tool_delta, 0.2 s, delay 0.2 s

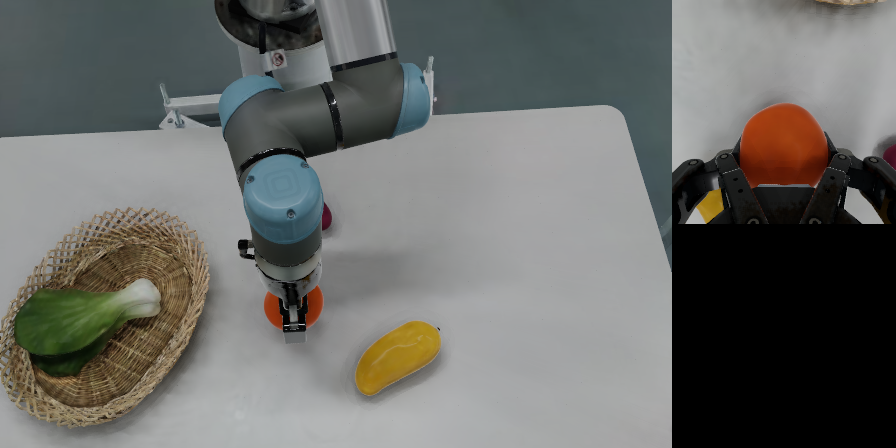R -54 922 362, 0 100 0, -7 0 100, 71. Camera 973, 0 89 46, 100 0 0

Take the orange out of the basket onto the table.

R468521515500500484460
